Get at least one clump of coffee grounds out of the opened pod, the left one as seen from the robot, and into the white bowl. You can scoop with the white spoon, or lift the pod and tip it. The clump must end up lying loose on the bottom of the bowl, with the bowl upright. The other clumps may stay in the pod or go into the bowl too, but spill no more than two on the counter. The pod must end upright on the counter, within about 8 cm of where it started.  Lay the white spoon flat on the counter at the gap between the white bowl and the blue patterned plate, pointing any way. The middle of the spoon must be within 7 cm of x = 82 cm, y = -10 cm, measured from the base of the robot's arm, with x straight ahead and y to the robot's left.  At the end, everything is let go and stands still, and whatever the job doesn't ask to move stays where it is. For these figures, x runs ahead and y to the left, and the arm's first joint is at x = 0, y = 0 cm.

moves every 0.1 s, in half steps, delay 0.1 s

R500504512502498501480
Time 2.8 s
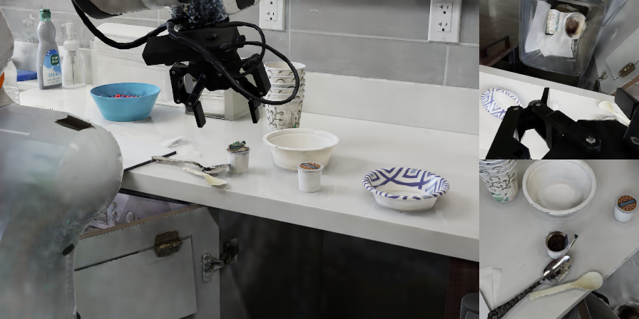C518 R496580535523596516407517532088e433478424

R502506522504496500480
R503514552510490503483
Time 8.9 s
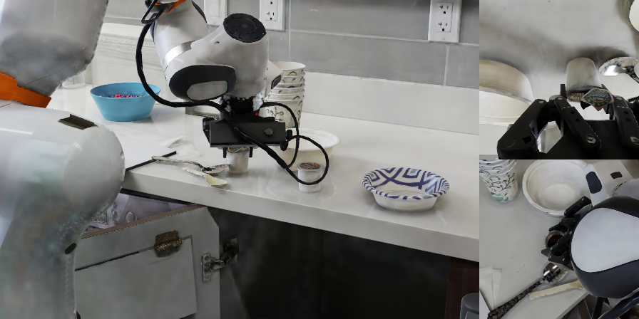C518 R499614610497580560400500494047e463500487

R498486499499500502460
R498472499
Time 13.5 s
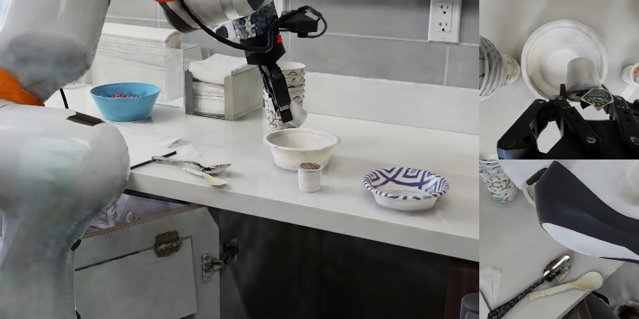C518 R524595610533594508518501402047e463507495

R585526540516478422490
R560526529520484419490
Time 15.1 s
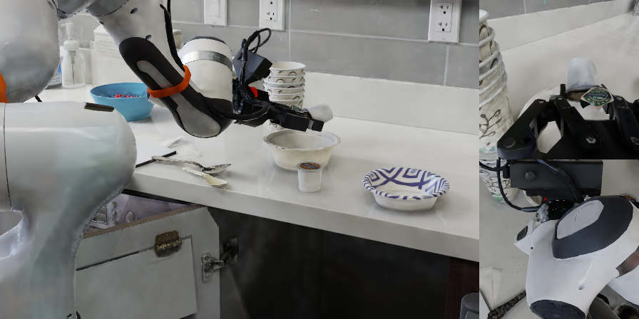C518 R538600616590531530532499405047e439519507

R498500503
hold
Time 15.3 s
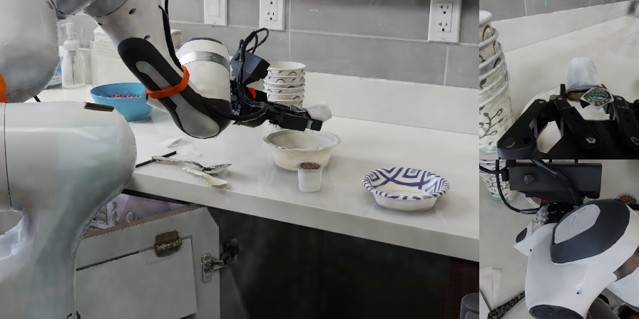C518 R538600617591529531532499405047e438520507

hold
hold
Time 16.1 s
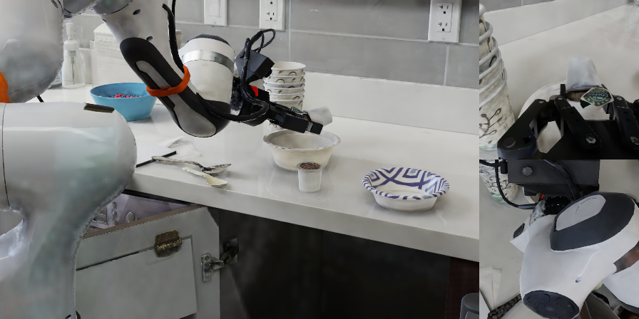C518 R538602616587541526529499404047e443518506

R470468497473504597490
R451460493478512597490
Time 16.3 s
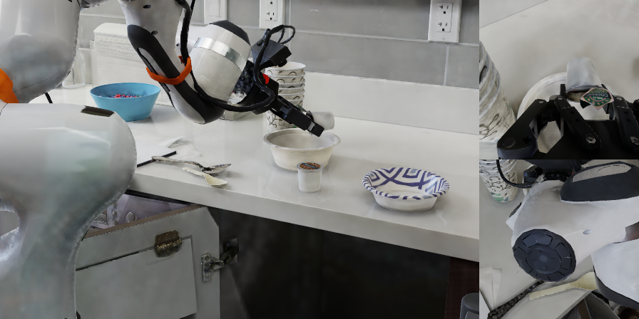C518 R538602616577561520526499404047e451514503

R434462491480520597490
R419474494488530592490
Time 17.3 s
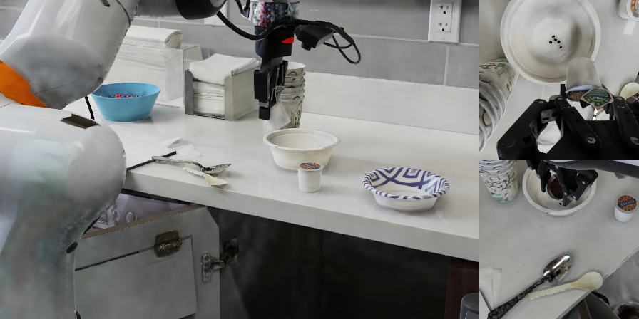C518 R512595612491600503461500408047e471517499

R406494509536580550490
R414502498541580546490
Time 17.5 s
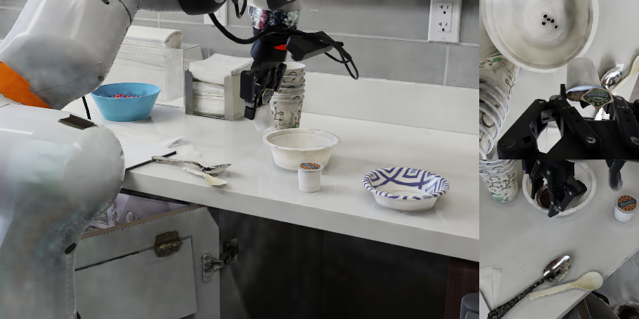C518 R505596616479597514444500417047e471514497

R423514482545580543490
R447544468539564533490
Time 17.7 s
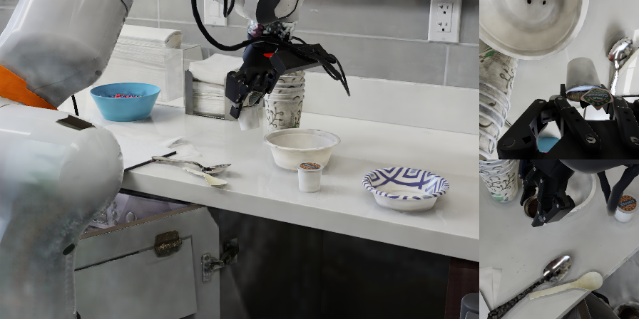C518 R499596619471591530429501430047e471509493

R471572457530548524490
R493578455519528511490
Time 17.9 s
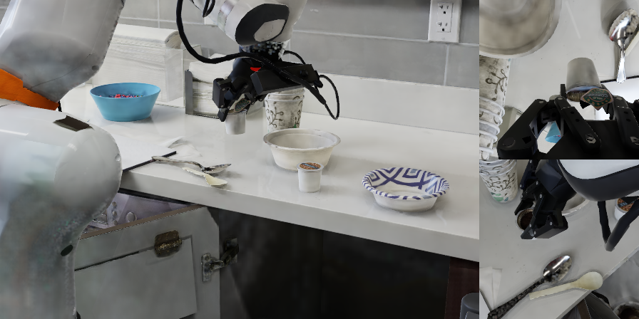C518 R494599620468584544418499443047e470504489

R505572462511514504490
R513550473507508499490
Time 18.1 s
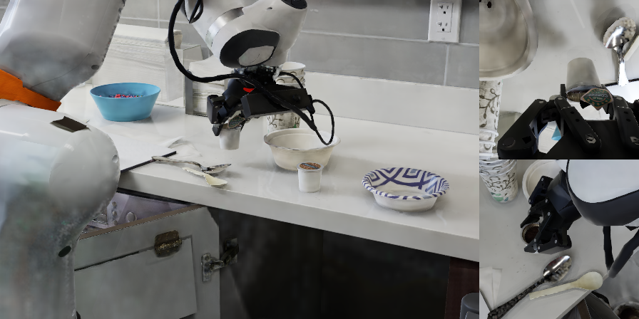C518 R492606617468581549414497449047e470503488

R515536485506504497490
R516526493506502497490
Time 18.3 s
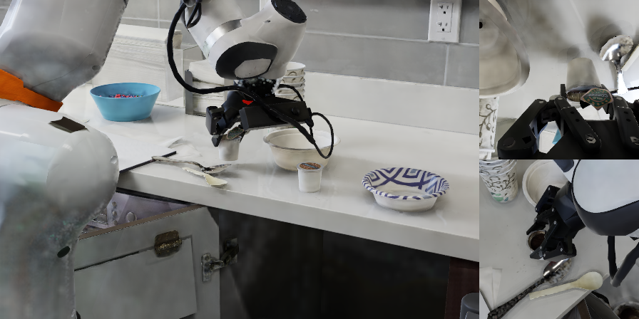C518 R492610615468581549414497450047e471504488

R514522496506502497490
R514514496506502497490
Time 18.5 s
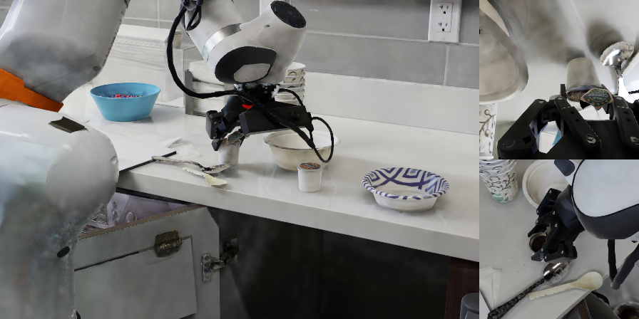C518 R492612615468581549414497450047e472504488

R515508497507502495490
R515504497507502495490
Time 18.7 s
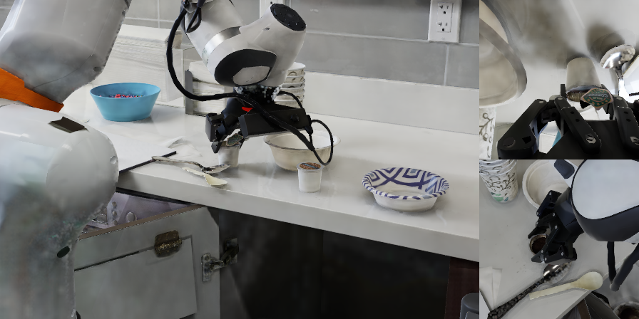C518 R492613615468581549414497450047e472505488

R515502497506502497490
R515502494506502497490
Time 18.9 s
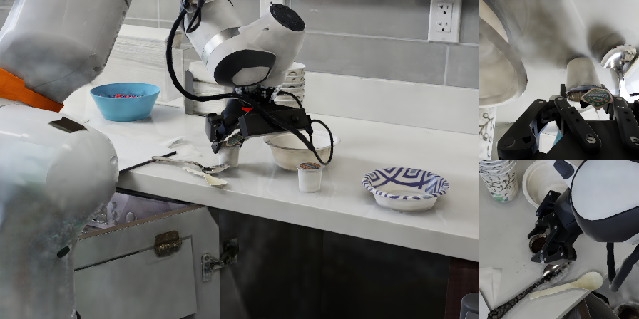C518 R492613615469581549414497450047e472505489

R516502495506502497490
R513502493506502497519
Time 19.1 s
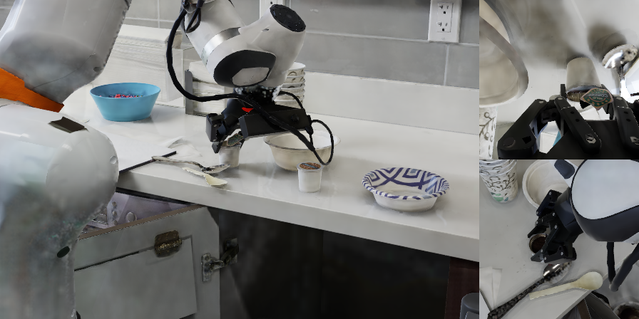C518 R493613616469581550413498450047e472505488

R507502495504500497519
R502500497501500498519
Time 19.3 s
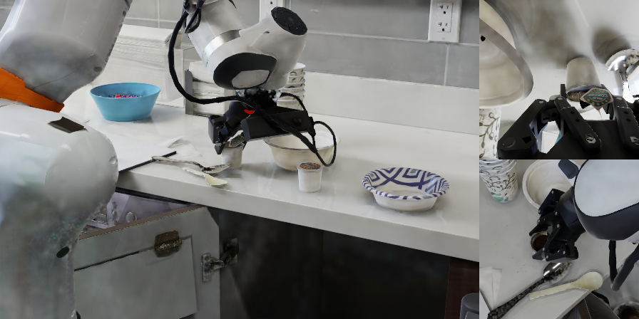C518 R494614615470580552413499451051e472505488

R499498497500500500512
R498496499
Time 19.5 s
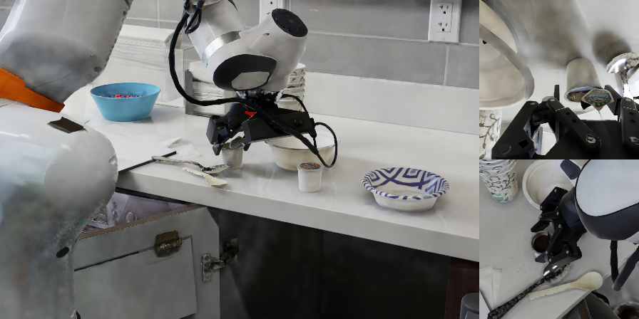C518 R494614615470580552413500451064e472505488

R498496499
R499496497
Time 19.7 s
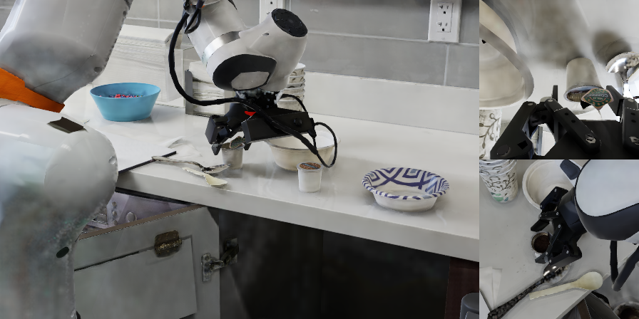C518 R494614615470580552413500451066e472505488

hold
hold
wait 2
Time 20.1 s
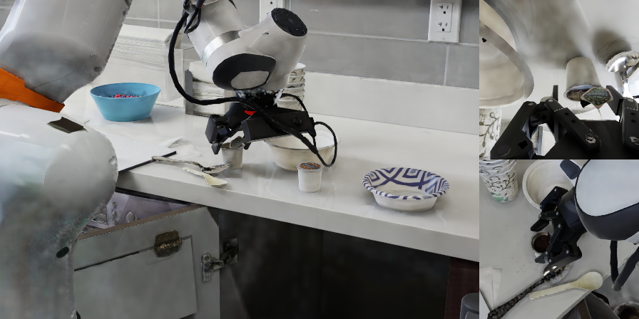C518 R494613615470580552413500451066e472504488

hold
hold
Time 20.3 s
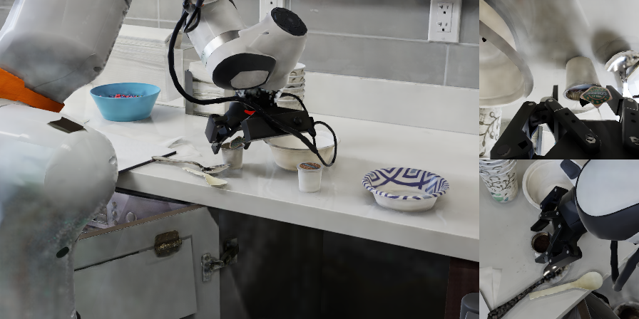C518 R494613615470580552413500451066e472504488

R502488497
R503474495
R504444480498500499500
R503416465495498497500
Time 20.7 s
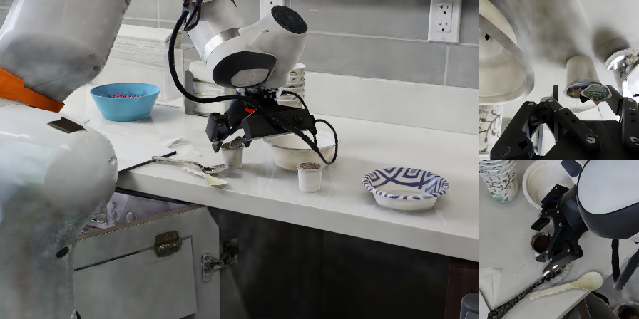C518 R494611615471580553413501451066e472503487

R494406433478494490500
R488406402462492481500
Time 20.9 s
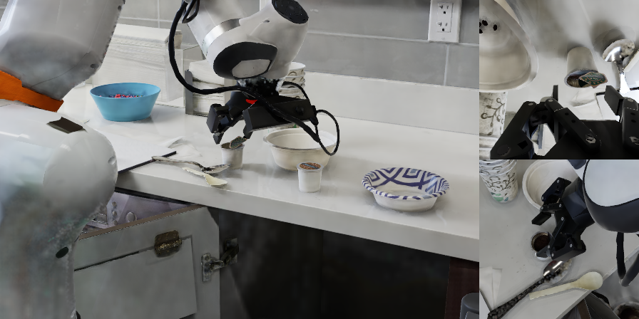C518 R495606613471580553413501450066e470500485

R480440375449490472487
R471474363445490467487
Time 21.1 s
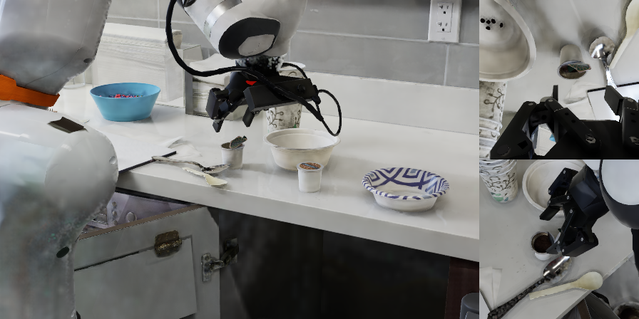C518 R495599607473585545415501447064e467495480

R471512372454494472490
R476534386465498481500
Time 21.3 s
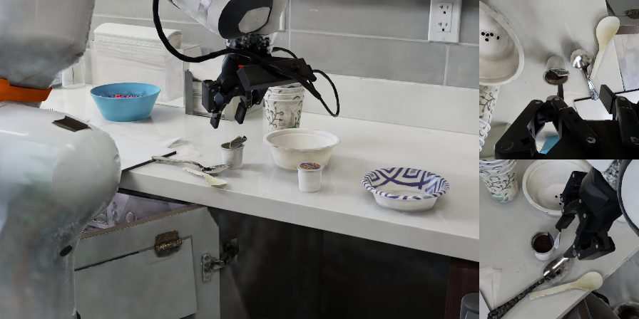C518 R492596598479592533417501444053e462491476

R489540414477502487500
R498534433486502492500
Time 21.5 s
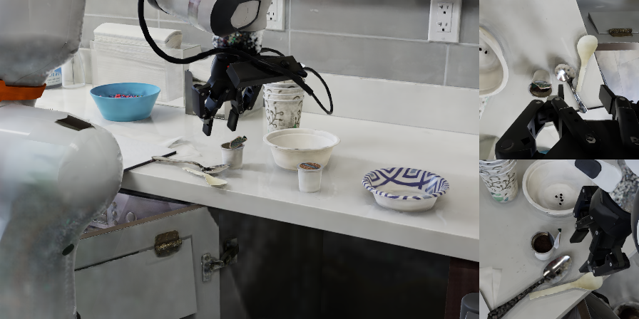C518 R489598590482595525418500442053e459488473

R505520462492504493500
R508506482497502494500
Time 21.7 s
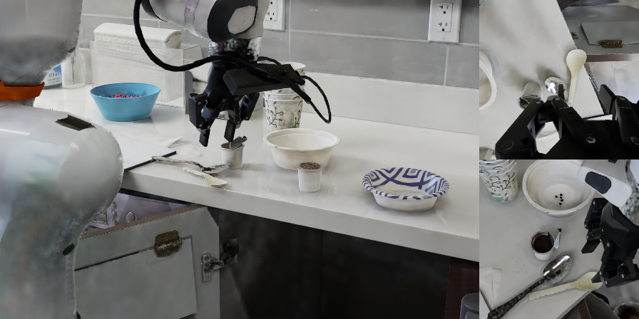C518 R488601585482596522418498443053e458487472

R509500496498502492500
R511498501499502493500
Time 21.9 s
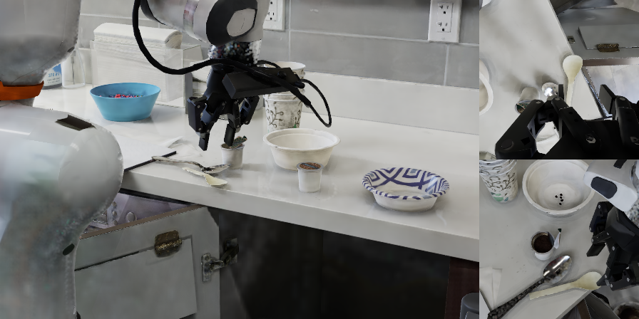C518 R488602583482596522418498443053e458487471

R510498503499502493500
R510498503499502493500
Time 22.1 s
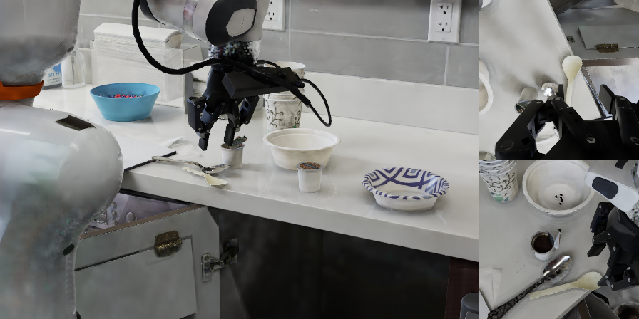C518 R488602583483596522418498443053e458487471

R507498504498502495500
R504500505
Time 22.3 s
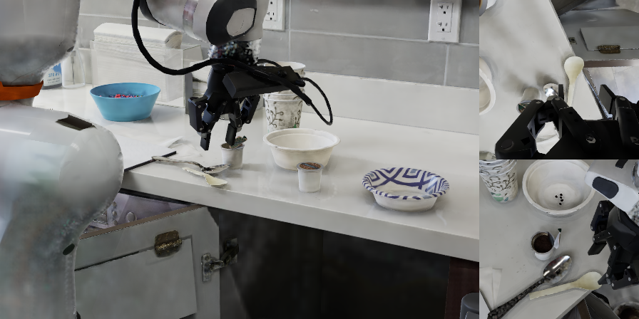C518 R489602583484596522418499443053e458487471

R503500504
hold
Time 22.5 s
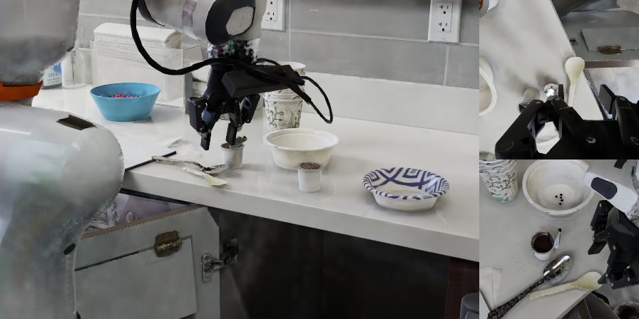C518 R489602583485597521418500443053e457487471

hold
hold
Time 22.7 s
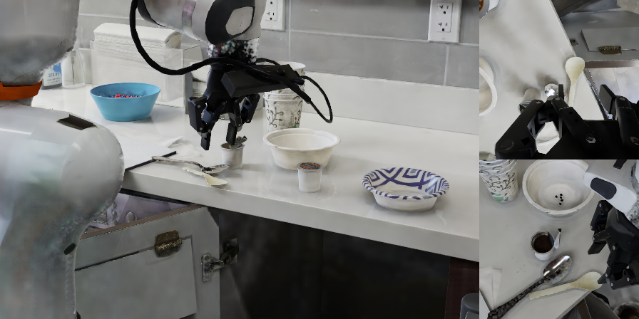C518 R489602583485597521417500444053e457487471

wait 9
R500514500
R500526500
R498554499
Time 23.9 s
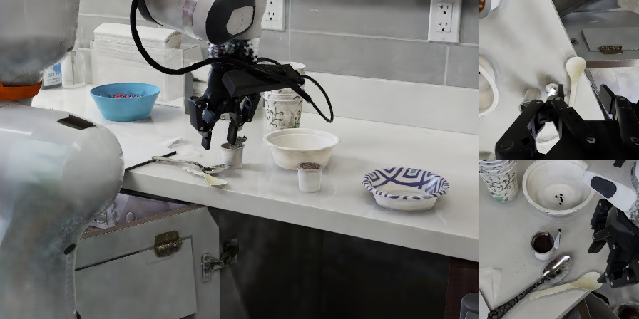C518 R490602583485597521417500444053e457487471

R499580502
R495588504
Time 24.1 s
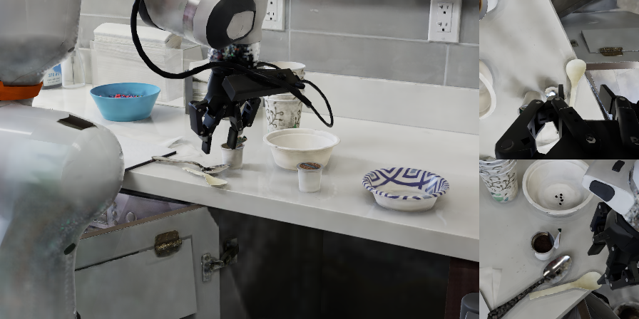C518 R490605583485597521417500444053e458488472

R493586505
R490566506
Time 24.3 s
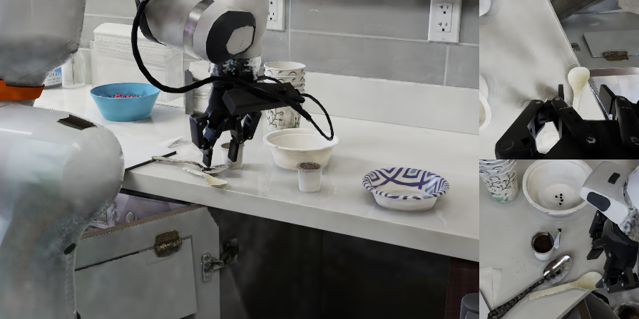C518 R490612583486597520417499445053e460490475

R490548506
R490530506
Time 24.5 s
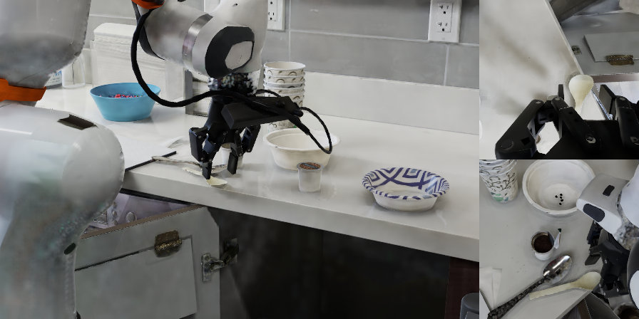C518 R490617584486597520417499445053e461492478

R493520505
R493510505
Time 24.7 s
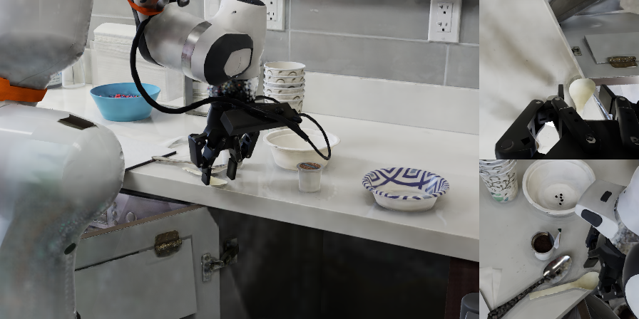C518 R489619584486597520417499445053e461493479

R494506503
R494504503
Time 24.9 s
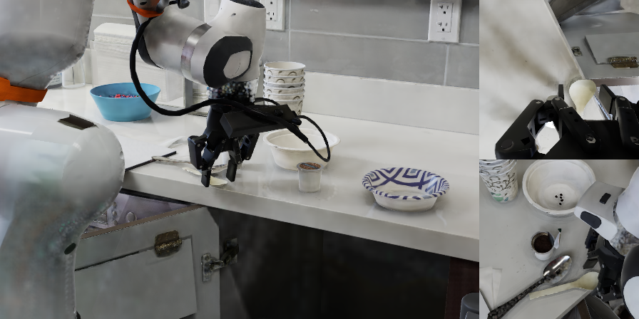C518 R489620584486597520417499445053e461493479

R494502503
R495502502
R495502502
R495504502
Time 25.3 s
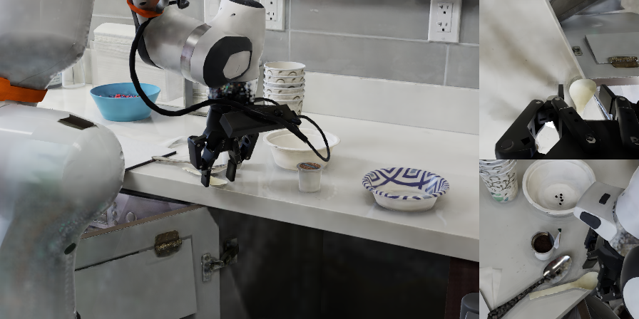C518 R489620584486597520417500444053e461493480

R496504500
R497502496
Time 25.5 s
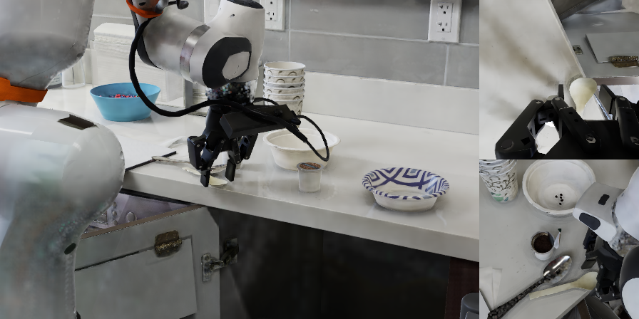C518 R489620585486597521417500444053e461493480

R500500496
hold
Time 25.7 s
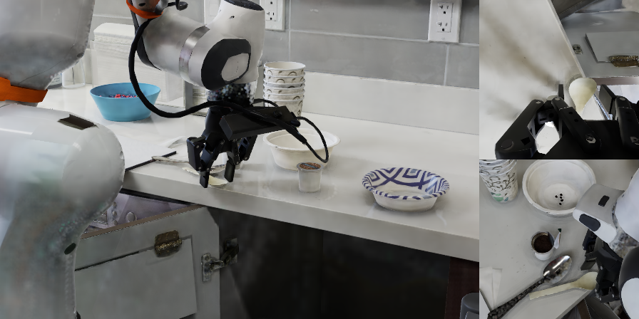C518 R488621585486597521418500443053e461493480

hold
hold
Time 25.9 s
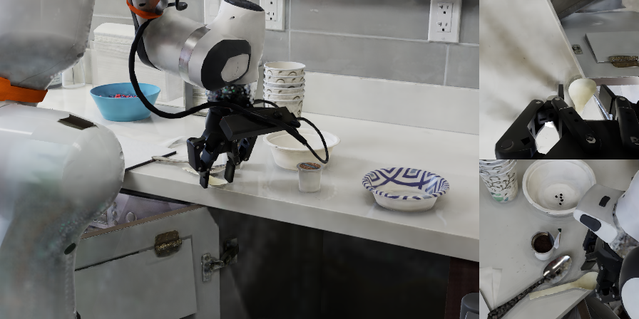C518 R488621585485597521418500443053e461493480

hold
hold
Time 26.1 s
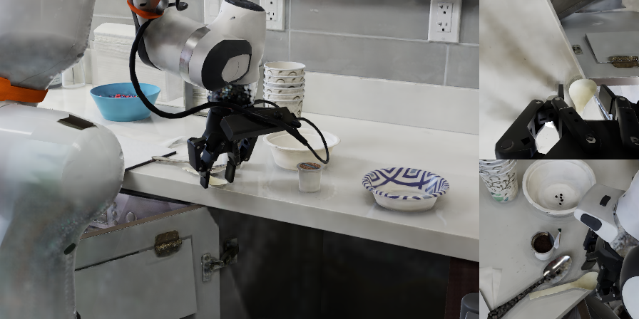C518 R489621585485597521417500444053e462493480

hold
hold
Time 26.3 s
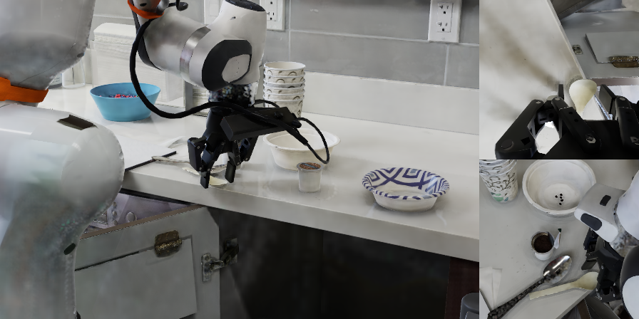C518 R489621585485597521417500444053e462493480

R498498499500500500460
R498496499500500500460
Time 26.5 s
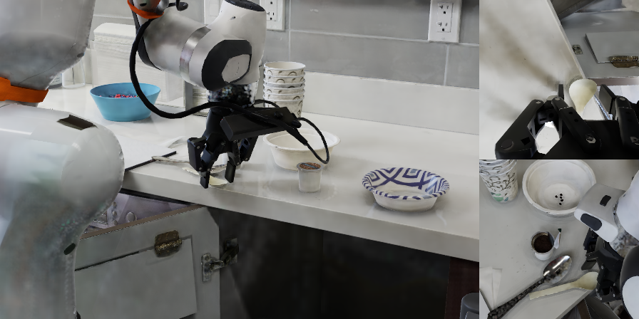C518 R489621585485597521417500444051e462493480

R499498497500500500460
R501498498500500500460
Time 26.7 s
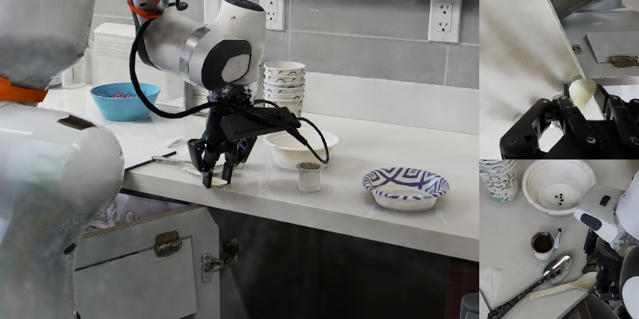C518 R489621585485597521417500444038e462493480

R501498498500500500465
R500498500500500500465
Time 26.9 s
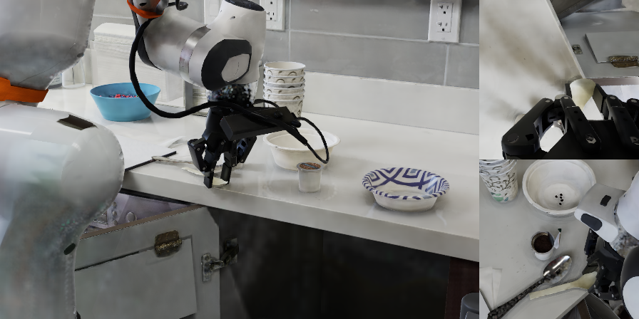C518 R489621585485597521417500444035e462493479

R497494494500498500465
R494488490500494500490
R496466486500492500490
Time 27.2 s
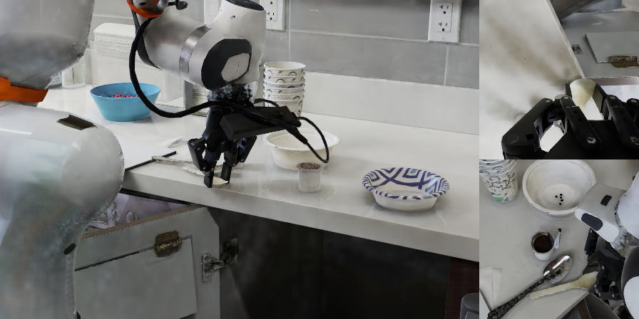C518 R489620584485597521418500443035e461493479

R500446484500492500490
R515424490497500501490
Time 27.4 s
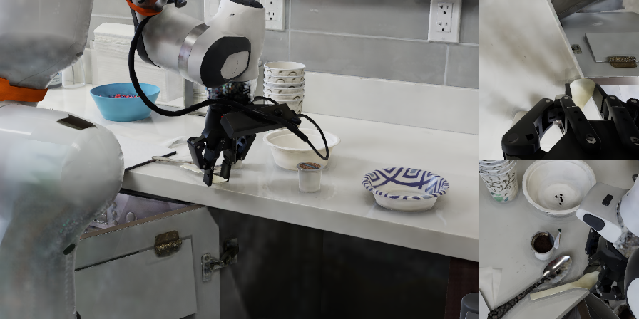C518 R489618584485596522419501442035e461492478

R526410494496510503490
R537418500496512503490
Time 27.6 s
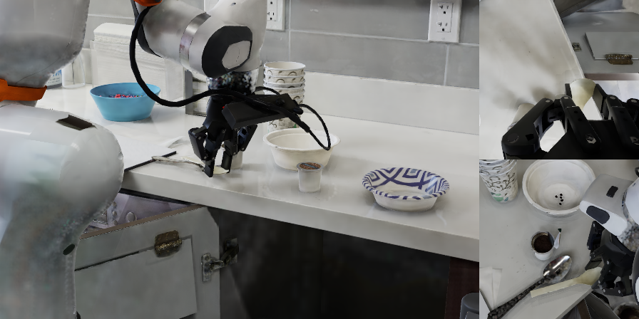C518 R489613584485596523419501441035e460490475

R543430505495516502490
R539454508495512502490
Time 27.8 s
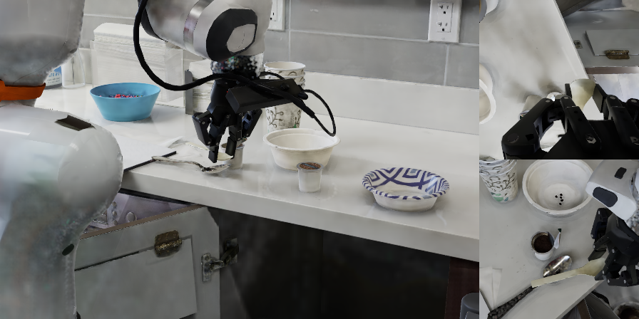C518 R492606584486596524418502443035e459488472

R535474508493510501490
R524490506493506501490
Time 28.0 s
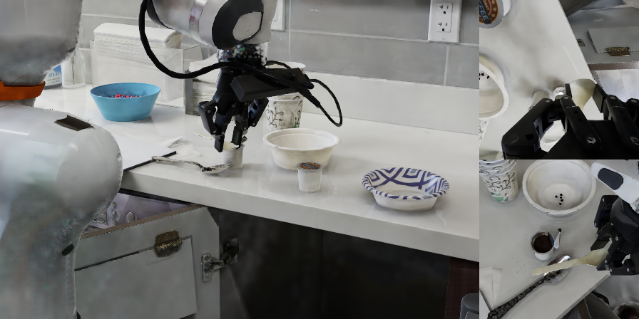C518 R494602584486596525416502445035e459487471

R516498504493504501490
R511502504493504501490
